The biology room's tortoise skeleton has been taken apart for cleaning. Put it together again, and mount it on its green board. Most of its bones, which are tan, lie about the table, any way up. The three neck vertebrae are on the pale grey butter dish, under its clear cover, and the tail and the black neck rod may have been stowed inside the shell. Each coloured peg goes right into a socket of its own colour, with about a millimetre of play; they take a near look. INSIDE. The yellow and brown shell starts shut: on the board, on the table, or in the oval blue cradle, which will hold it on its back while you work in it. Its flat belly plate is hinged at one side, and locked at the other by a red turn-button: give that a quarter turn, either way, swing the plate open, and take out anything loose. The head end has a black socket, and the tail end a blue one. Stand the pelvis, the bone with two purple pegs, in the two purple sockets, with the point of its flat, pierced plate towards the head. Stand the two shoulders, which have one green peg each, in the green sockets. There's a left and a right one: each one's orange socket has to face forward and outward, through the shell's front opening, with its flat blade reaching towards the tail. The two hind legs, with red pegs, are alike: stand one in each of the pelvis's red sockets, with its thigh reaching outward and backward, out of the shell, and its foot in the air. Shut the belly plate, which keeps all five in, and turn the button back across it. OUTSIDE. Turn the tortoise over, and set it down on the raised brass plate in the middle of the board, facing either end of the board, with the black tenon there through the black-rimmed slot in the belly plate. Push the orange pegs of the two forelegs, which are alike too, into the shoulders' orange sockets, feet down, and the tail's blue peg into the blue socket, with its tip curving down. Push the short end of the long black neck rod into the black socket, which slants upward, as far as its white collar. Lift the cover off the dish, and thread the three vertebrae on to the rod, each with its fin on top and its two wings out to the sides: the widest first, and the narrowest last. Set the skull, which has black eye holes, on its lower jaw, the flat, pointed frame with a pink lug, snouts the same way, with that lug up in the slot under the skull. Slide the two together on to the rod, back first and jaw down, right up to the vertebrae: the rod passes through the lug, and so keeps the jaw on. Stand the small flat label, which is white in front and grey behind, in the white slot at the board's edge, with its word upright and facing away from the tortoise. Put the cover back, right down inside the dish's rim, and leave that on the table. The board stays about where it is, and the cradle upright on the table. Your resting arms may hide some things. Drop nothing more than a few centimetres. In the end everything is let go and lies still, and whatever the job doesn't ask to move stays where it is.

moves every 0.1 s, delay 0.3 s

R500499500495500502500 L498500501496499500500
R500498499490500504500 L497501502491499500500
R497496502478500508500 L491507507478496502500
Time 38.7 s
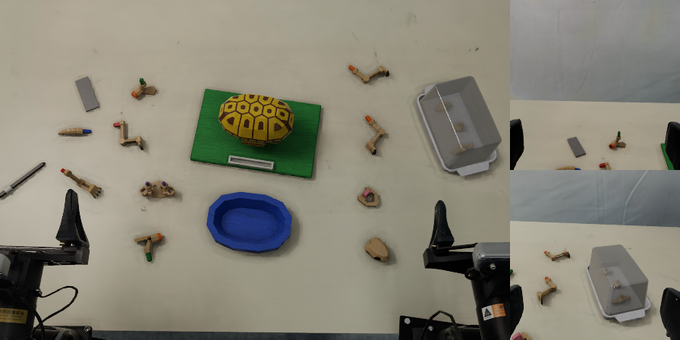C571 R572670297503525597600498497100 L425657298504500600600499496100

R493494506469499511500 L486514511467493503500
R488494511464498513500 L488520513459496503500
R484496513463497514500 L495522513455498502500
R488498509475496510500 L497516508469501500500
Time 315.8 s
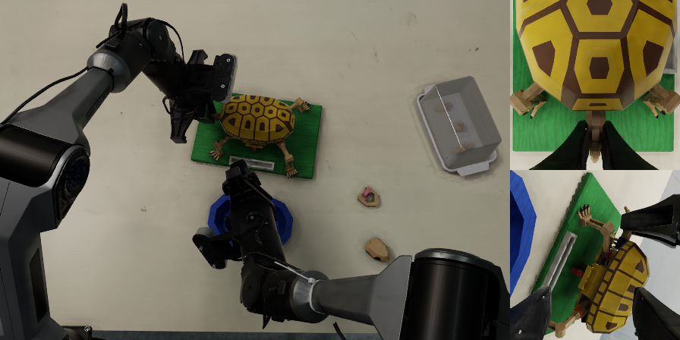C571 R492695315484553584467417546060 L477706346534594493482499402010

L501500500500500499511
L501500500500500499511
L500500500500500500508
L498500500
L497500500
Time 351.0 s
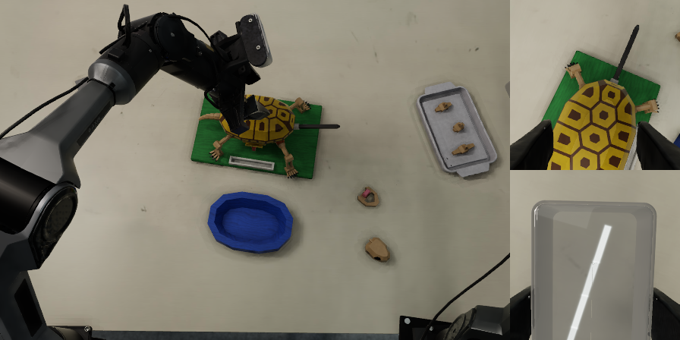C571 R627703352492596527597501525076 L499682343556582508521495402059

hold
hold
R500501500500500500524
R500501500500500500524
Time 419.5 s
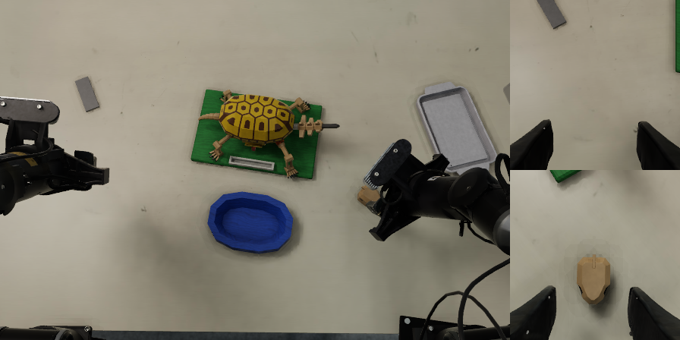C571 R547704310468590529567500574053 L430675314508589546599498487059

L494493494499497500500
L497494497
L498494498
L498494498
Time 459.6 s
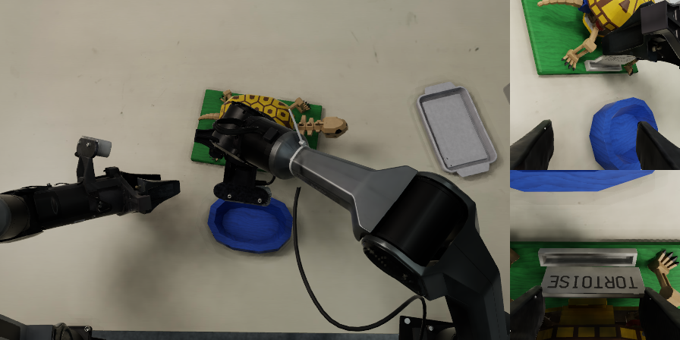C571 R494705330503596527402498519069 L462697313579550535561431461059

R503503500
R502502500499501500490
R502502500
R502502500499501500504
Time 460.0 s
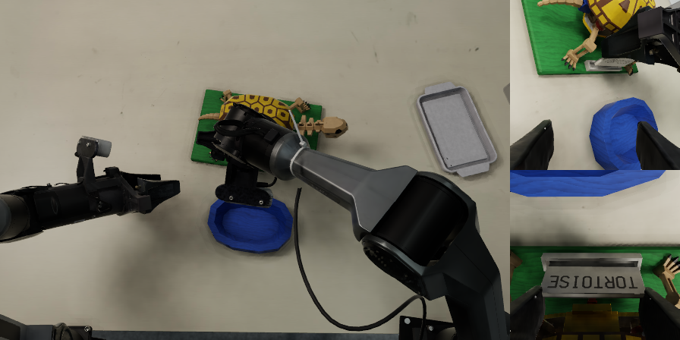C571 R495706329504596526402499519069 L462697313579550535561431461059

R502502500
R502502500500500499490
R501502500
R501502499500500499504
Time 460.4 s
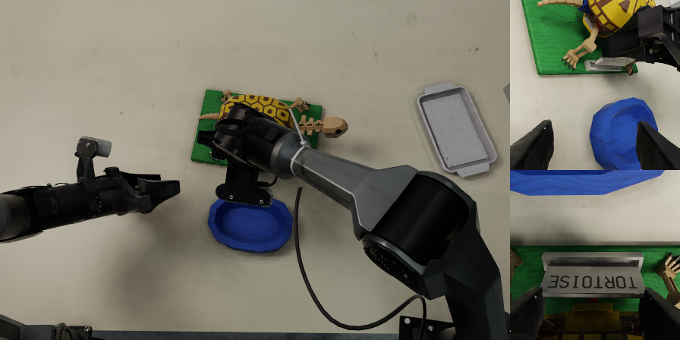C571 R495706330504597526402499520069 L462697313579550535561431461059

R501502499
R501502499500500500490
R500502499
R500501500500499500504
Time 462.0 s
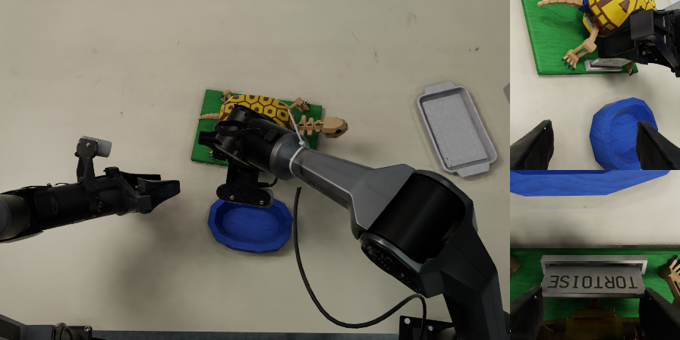C571 R495708330504596526402499520069 L462697313579550535561431461059

R500502497
R500502498500500499490
R501504499
R501505501500500499504
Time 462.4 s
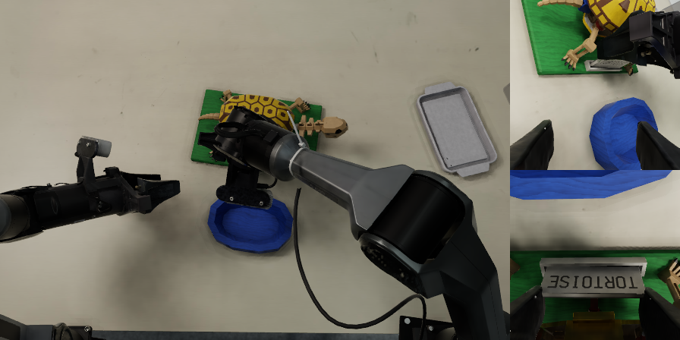C571 R495708330504596526402499520069 L462697313579550535561431461059

R501505501
R501505500500500500490
R500503499
R500503499500500499504
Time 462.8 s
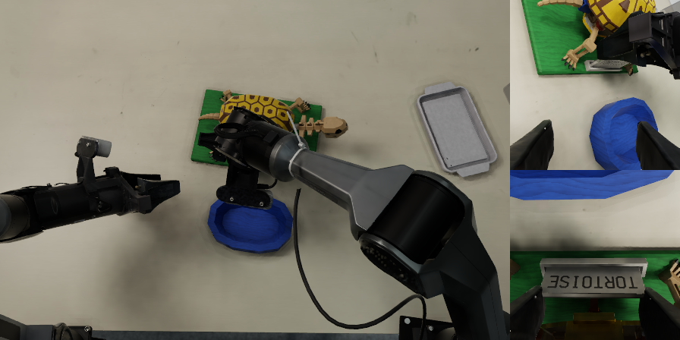C571 R495709330504596527402499520069 L462697313579550535561431461059

R501502499
R501502499499500499490
R500501500500500500514
R500501500500499500512
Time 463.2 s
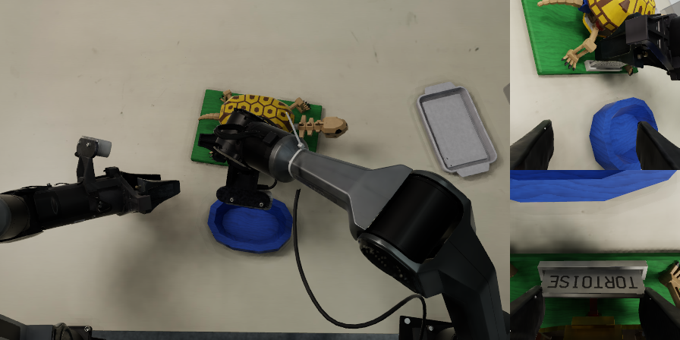C571 R495709330504596527402498520069 L462697313579550535561431461059

R500501500500500500508
hold
hold
hold
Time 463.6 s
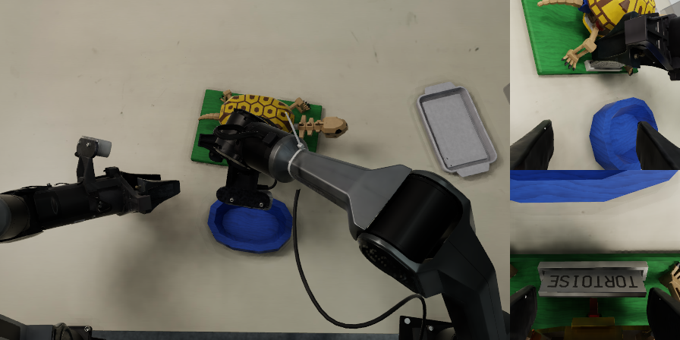C571 R495709330504596527402499520080 L462697313579550535561431461059

R500490497
R499480494
R499474493
R498469492
R497475495
R497483497
R497489499
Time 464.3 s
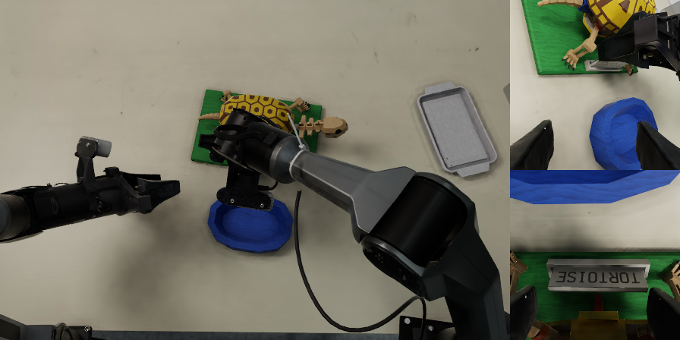C571 R496706328506596526402500520080 L462697313579550535561431461059

R497491499
R497492500
R498495500
R499498500
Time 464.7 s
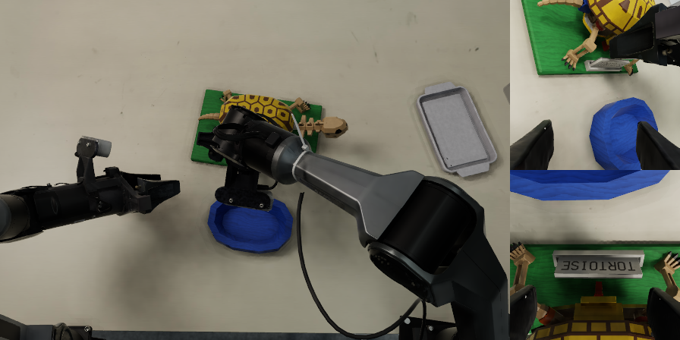C571 R496703328505596527402500521080 L462697313579550535561431461059

hold
hold
hold
R501492499501502501508 L501496495498504501500
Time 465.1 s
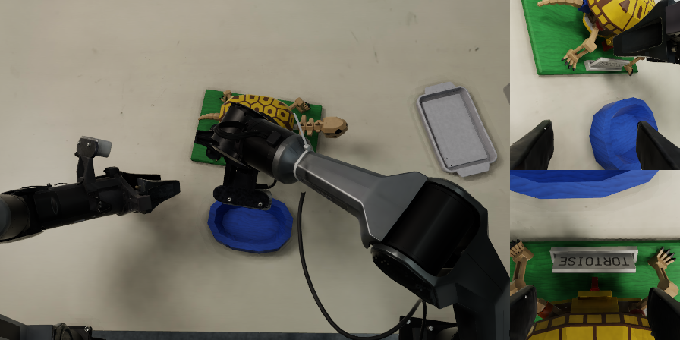C571 R495701327504596527402499520080 L462697313579550535561431461059

R503485498501504502508 L503492489495507501500
R508466495502509505505 L499487478489512508500
R512450492503513508500 L494484470485515515500
R521439489503519510500 L477486471483511526500
R529436488502523511500 L462491475484505534500
R543451501499532512512 L444489489490493541500
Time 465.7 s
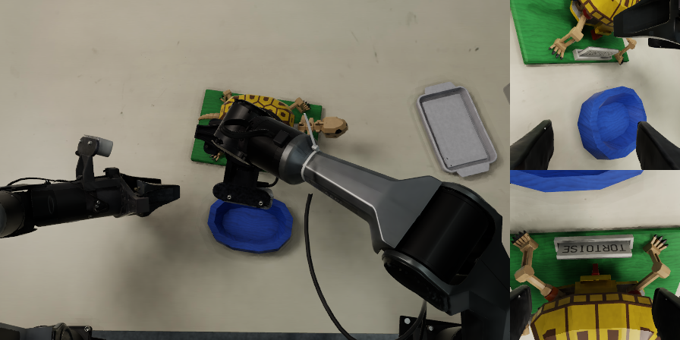C571 R496693327502596529403495524088 L462693308580554526560430461059

R555466516496539513512 L432485499496484544500
R561490533494543512506 L426474511505476542500
R562507542493543511500 L424466518511472539500
R562515544493541510500 L434462520515473531500
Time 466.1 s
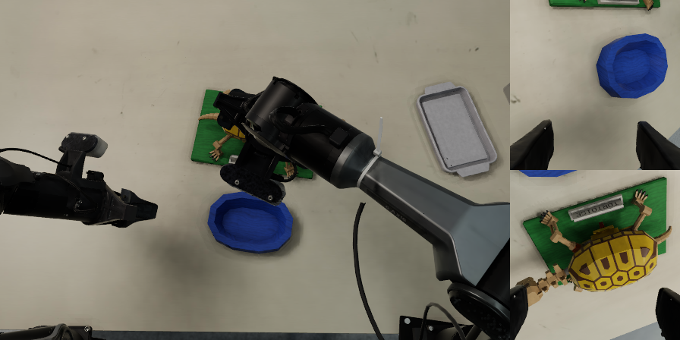C571 R504672326497594533414481548096 L451688300557581511580449468059

R562519544493540510500 L445460520517475525500
R564521542494540511500 L462468517515482516500
R566521539495540511500 L474474515512487511500
R568520535496540511500 L486483513509494506500
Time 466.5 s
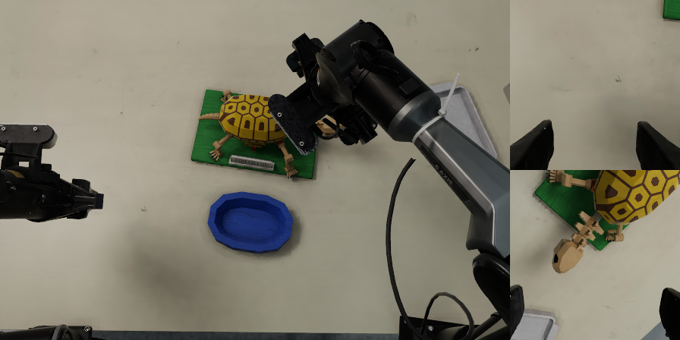C571 R525672337500596527448477582099 L429679302516595527599487490059

R569519532497539511500 L492488511507497503500
R571519528497539511500 L496491510506499502500
R573518524498539511500 L497492510505500502500
R574518519499539511500 L497492510505500501500
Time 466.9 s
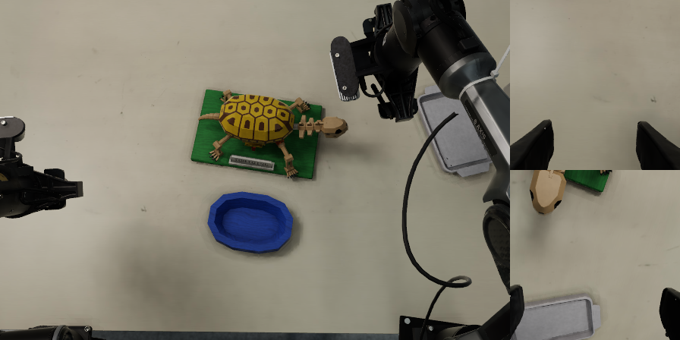C571 R547677348500598521490479597099 L421673304500594535600498503059

R575518515499538511500 L498492510505500501500
R576518510500538511500 L498494509504500501500
R577518506500538511500 L499496506
R578518501501538510500 L499498503
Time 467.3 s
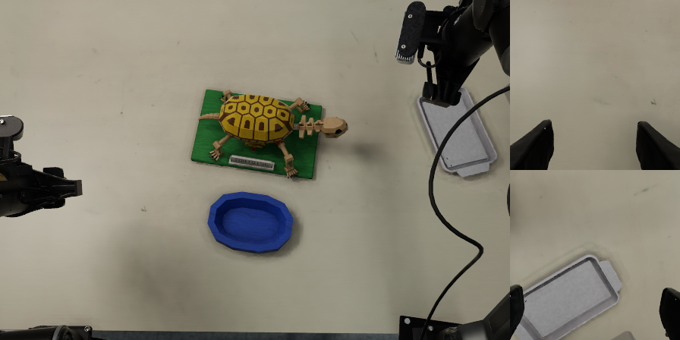C571 R571682354497598519533483593099 L421672305500593537600499503059

R578517497501537510500
R577517492501537510500
R576517488502537510500
R567515486502533509500
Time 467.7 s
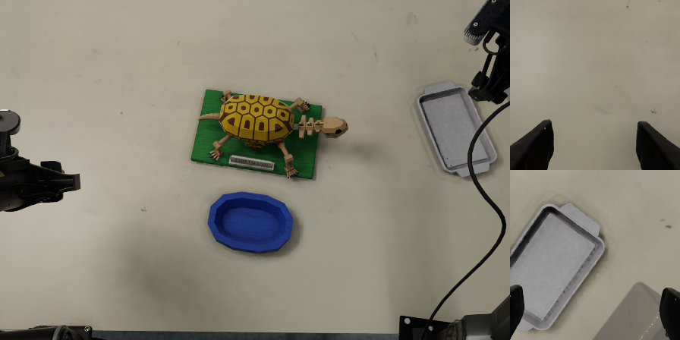C571 R593685355495598519565489575099 L421671307499592540600499503059

R559514486502529507500
R542511490502521505500
R530509494502515504500
R517507498501509502500
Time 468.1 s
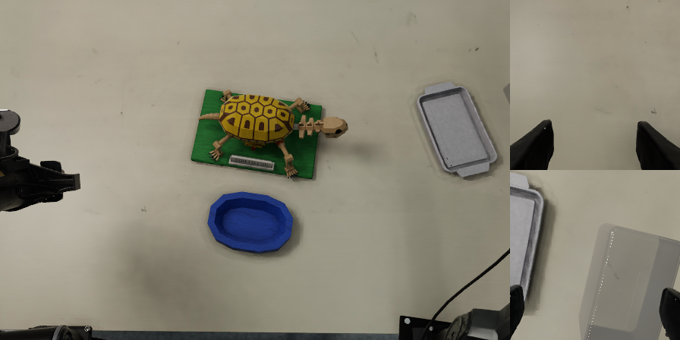C571 R618690350493597523591497540099 L421671307499592540600499503059

R509506501501505501500
R506506502500503501500
R505506502
R505506501
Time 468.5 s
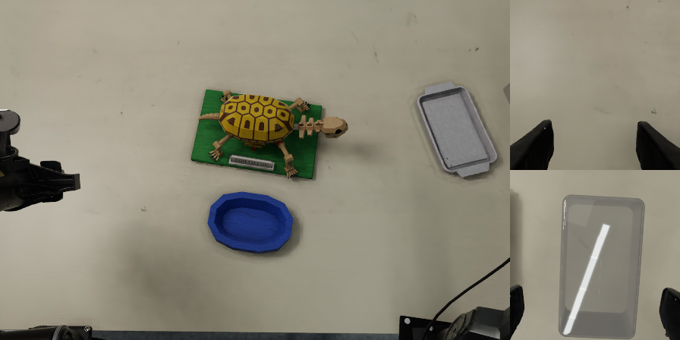C571 R627691347493597525596500527099 L421671307499592540600499503059

R504506500
R503505500
R503503500
R502501501
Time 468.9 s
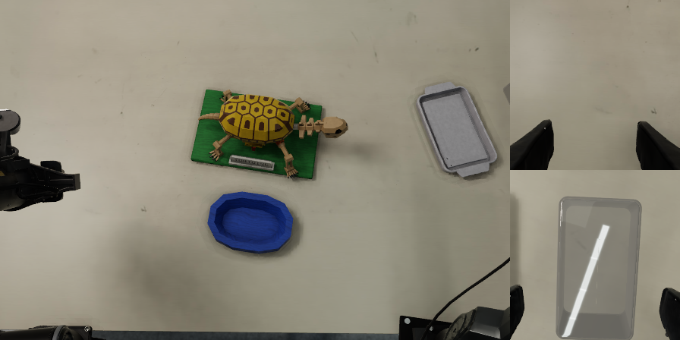C571 R627691348493596525596500527099 L421671307499592540600499503059

hold
hold
hold
hold
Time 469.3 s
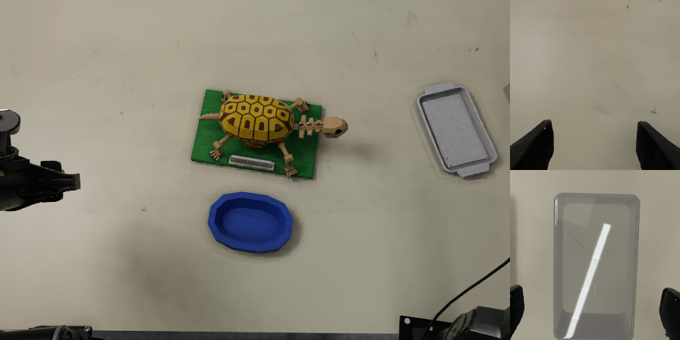C571 R628692348492597525597501525099 L421671307499592540600499503059

R499507503
R499515506
R498525509501500500500
R495532511
R493532509
R493529507
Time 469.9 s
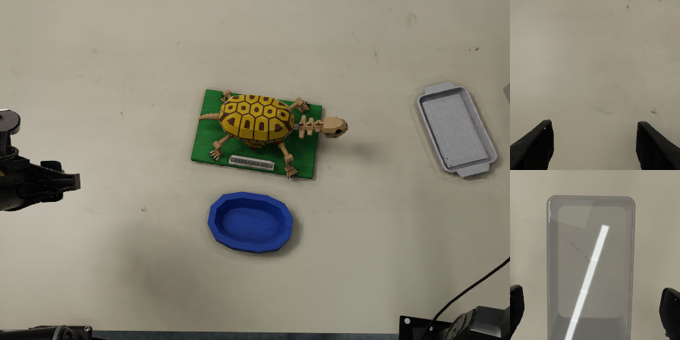C571 R629695349493596526597500524099 L421671307499592540600499503059

R494518504
R494509501
R495504499499498500469
R495503498499498500469
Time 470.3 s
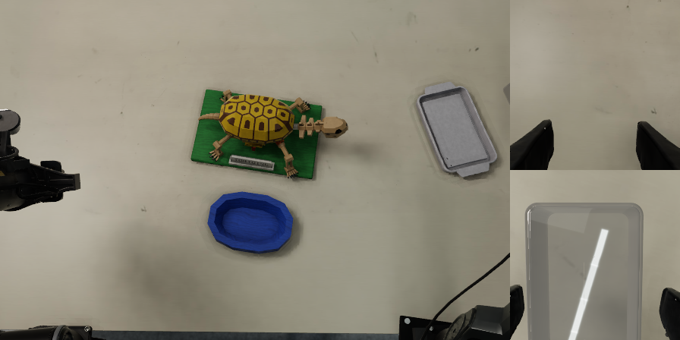C571 R628704352493596527597500523099 L421671307499592540600499503059

R495503498499498500482
R495503498499498500492
R496503498499498500492
R497503498499498500492
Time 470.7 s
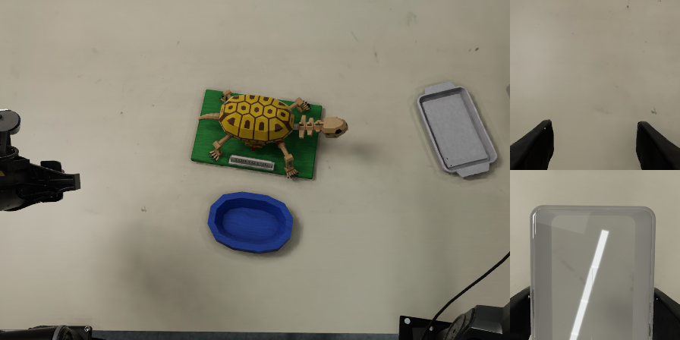C571 R628705353494596527597500523077 L421671307499592540600499503059

R497502498
R497502498
R498502498
R498502498
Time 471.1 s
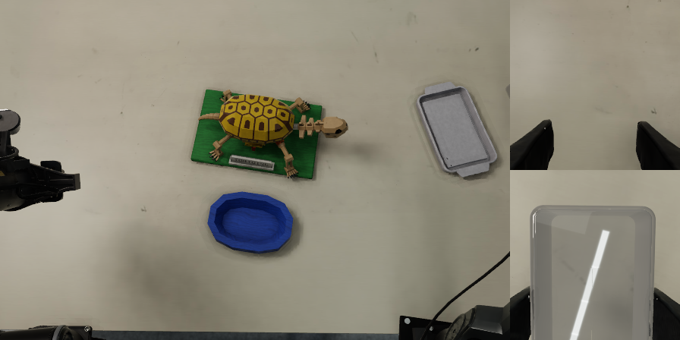C571 R628705353494596527597500523077 L421671307499592540600499503059

R498502498
R498502498
R499502498
R499502499
R500502499
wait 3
R500493499
R500485499
R500471499
R501457501
R488454505502501499490
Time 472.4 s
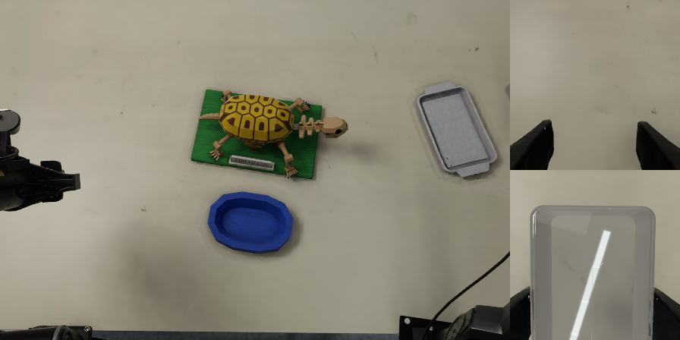C571 R627705352493596527597500524077 L421671307499592540600499503059

R475455509505502497490
R453468508505503497490
R438479504504503498490
R433487499505503498490
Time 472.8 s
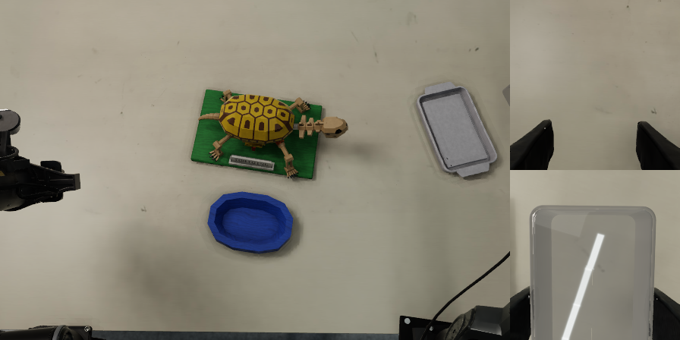C571 R623699350490597522596504527077 L421671307499592540600499503059

R433489495506503498490
R445490494507503498490
R456491495507504498490
R475494500507504498490
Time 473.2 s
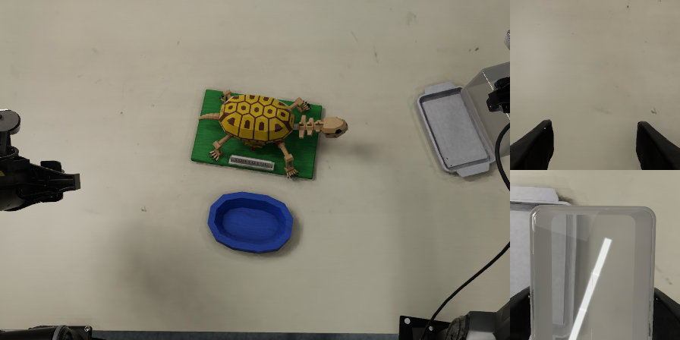C571 R601696348490598519596504528077 L421671307499592540600499503059

R489496505507504498490
R500493509507504499490
R504488512507503499490
R505486512507503499490
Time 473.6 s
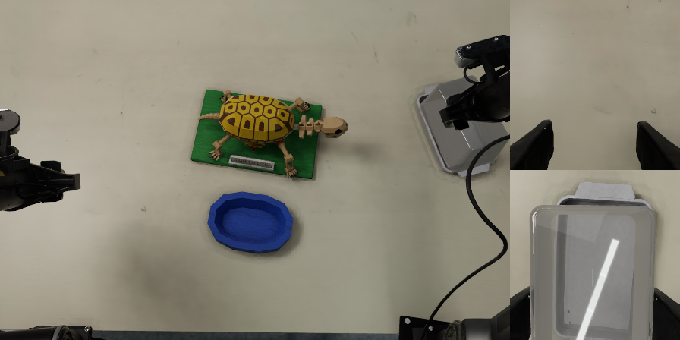C571 R585699342490598519596504528077 L421671307499592540600499503059

R505486512507503499490
R505486512507503499490
R505486512507503499490
R504487510506502499490
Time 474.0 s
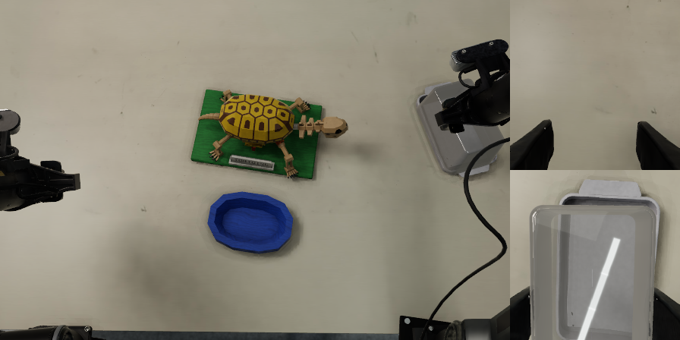C571 R584700342491598520596503527077 L421671307499592540600499503059

R503490507504502499490
R503494505
R502496504
R502498502
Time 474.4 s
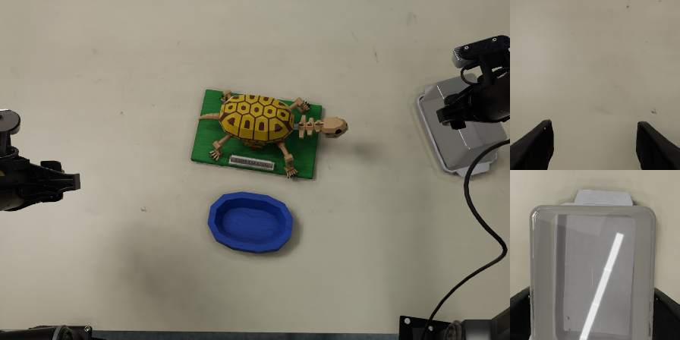C571 R585698344492597524596501527077 L421671307499592540600499503059

hold
hold
hold
hold
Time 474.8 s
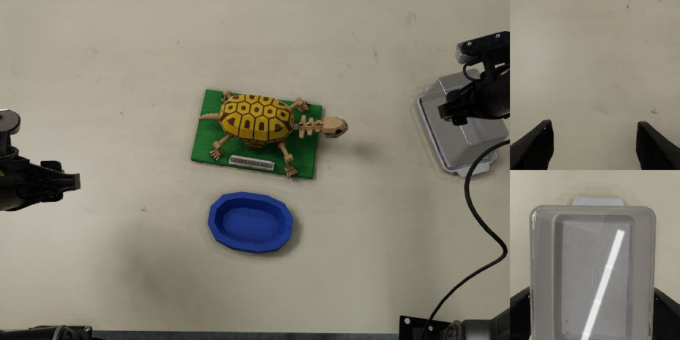C571 R586697345493596526597501525077 L421671307499592540600499503059

R501504500
R502508500500501500490
R501507500
R500507499
R499508496
R499508496
R498508496
R498508496
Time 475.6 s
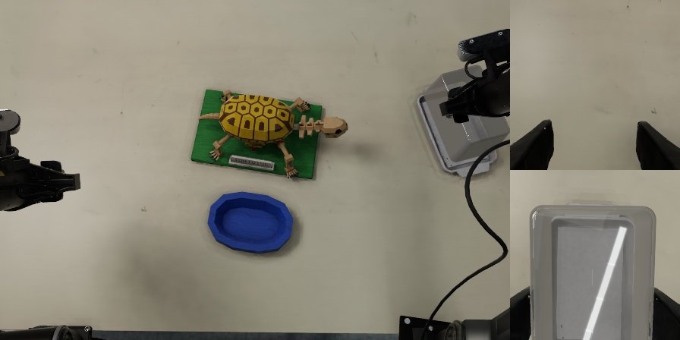C571 R586697346494596528597499524077 L421671307499592540600499503059

R498508496
R499506497
R499504498
hold
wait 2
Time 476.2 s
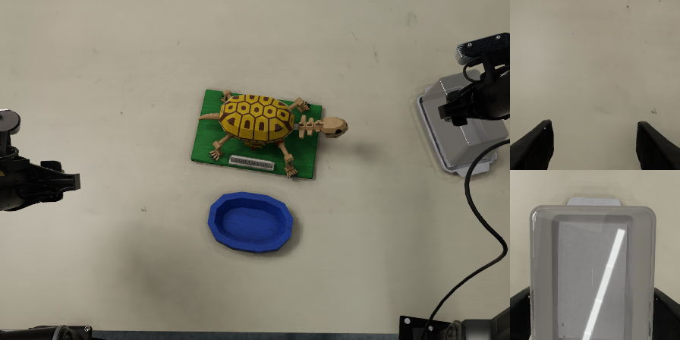C571 R586698345493596526597500524077 L421671307499592540600499503059

hold
R500501500
R500503500
R500502500
hold
R500502500
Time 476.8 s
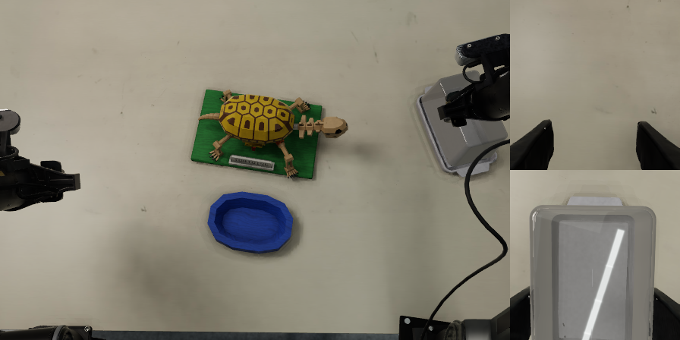C571 R586699345493596526597500524077 L421671307499592540600499503059

R500503500
R500504500
R500506500
R500507500
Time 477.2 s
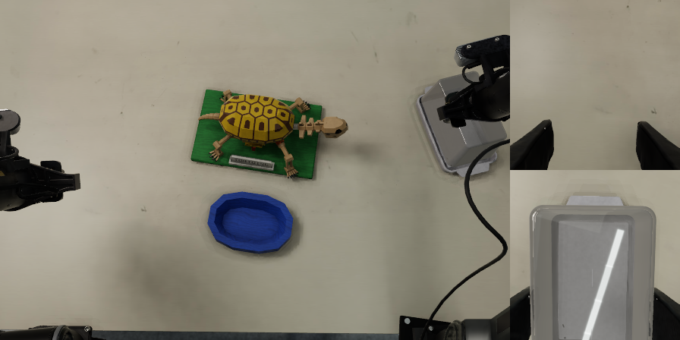C571 R586699345493596526597501524077 L421671307499592540600499503059

R500509500
R500508500
R500508501
R500505501
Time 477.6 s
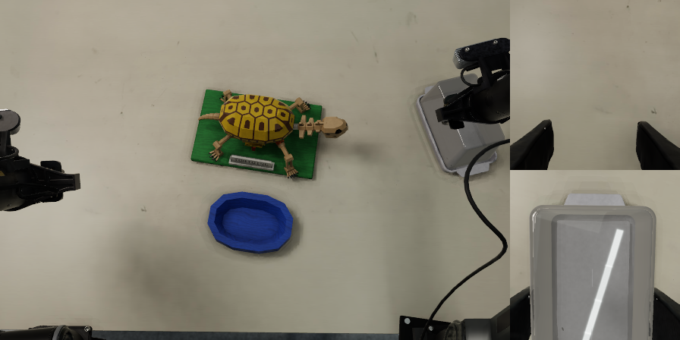C571 R586701345493596526597501523077 L421671307499592540600499503059

R500502501
hold
hold
R500501500500499500524
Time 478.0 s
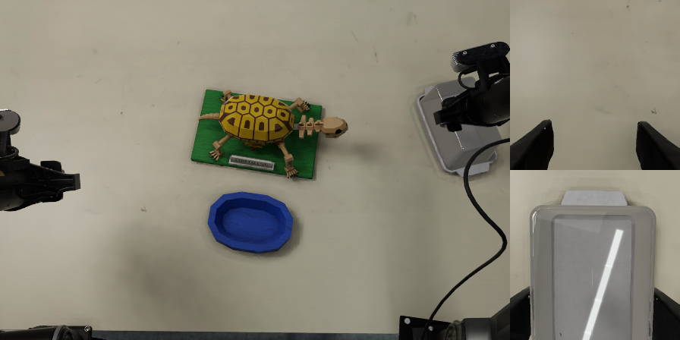C571 R586704345493596526597501523077 L421671307499592540600499503059

R500500500500499500524
R500500500500499500516
hold
hold
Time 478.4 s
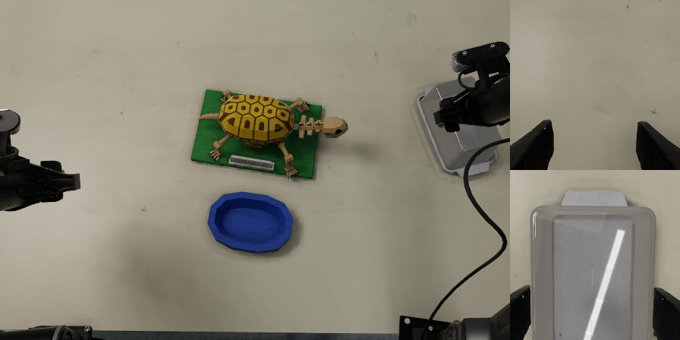C571 R586704345493596526597501523083 L421671307499592540600499503059

hold
hold
R501491497
R501482494
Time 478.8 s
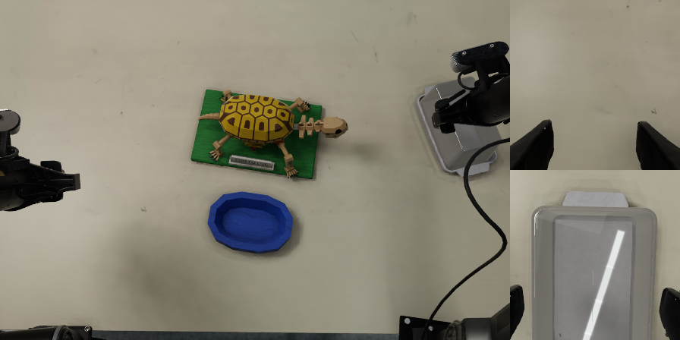C571 R586704345493596526597501524099 L421671307499592540600499503059

R502475492
R502470493500501500500
R502477496
R502485499
R502490500
R502492501
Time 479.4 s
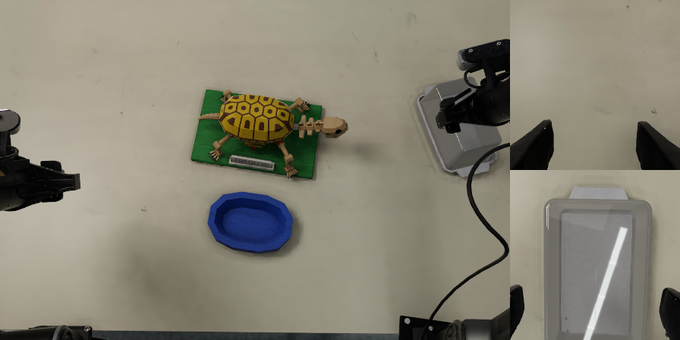C571 R586699343492596525597502524099 L421671307499592540600499503059

R502492501
R502492501
R501493500
R501496500
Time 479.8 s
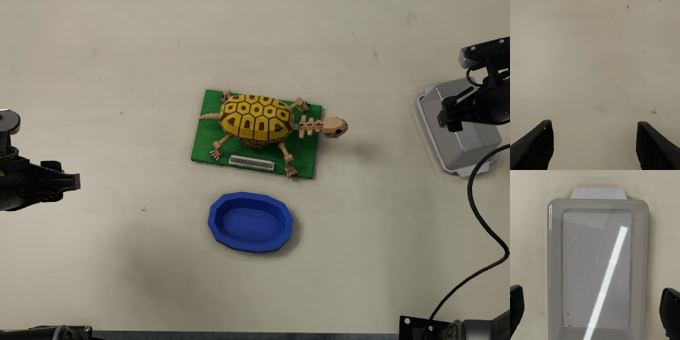C571 R586697343492597525597502524099 L421671307499592540600499503059

hold
hold
hold
R498495496501501500500
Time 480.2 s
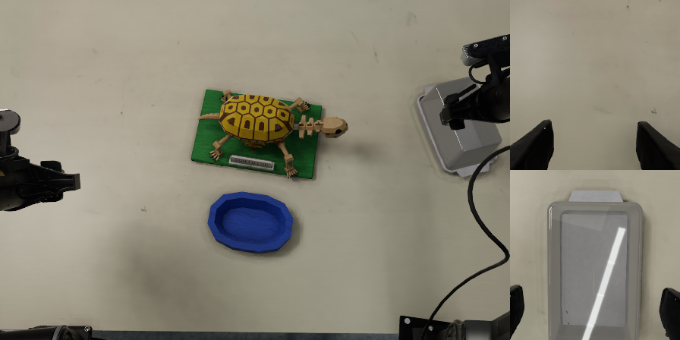C571 R586695343493596526597501523099 L421671307499592540600499503059

R495490493501502500500
R489479480502505500481
R483472468502507500481
R478467456502509500490
R476465449503510501500
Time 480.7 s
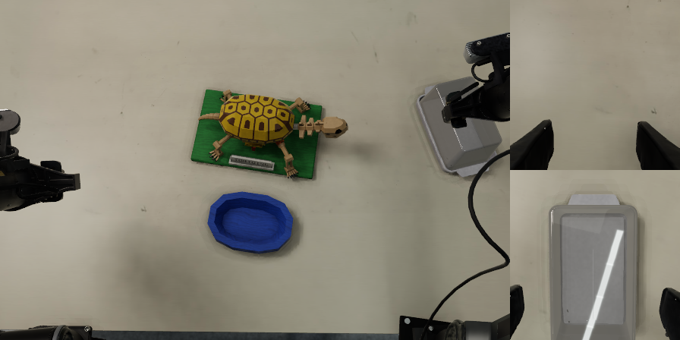C571 R587692342494596528598500521095 L421671307499592540600499503059

R478469443504511501479
R480473439504512502479
R484482443504512502489
R488489449504511502500
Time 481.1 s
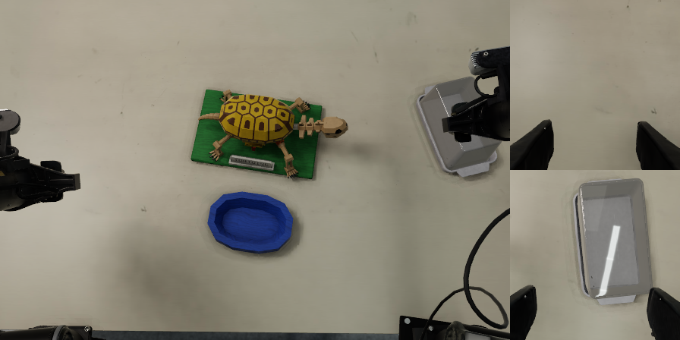C571 R581679329497594534599499511076 L421671307499592540600499503059

R492496463502508502500
R495500474501506501500
R496503486
R498505493
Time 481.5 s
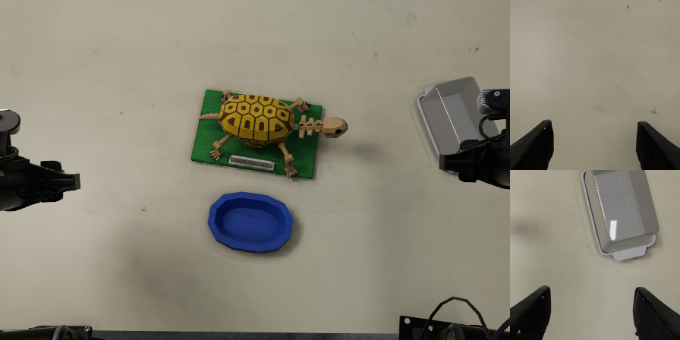C571 R576671312501592540600500497060 L421671307499592540600499503059

R498505497
R498505498
R498505498
R498505498
